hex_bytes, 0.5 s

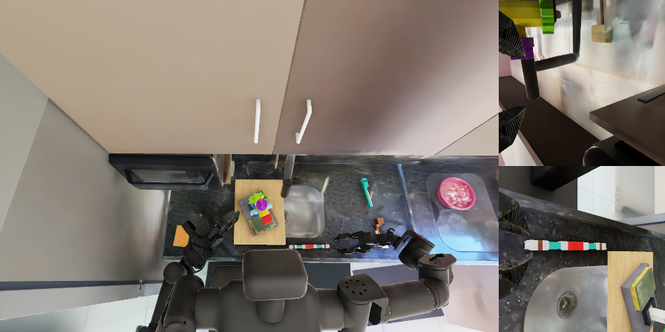R 422 1307 144, -76 65 -2, -2 1 100, 31. L -37 1048 241, 68 -30 66, -24 -95 -18, 60. Camera 1347, 1 92 39, 100 -1 0

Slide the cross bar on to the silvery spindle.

80F8059E67F080C812AF98008008008008008005DB
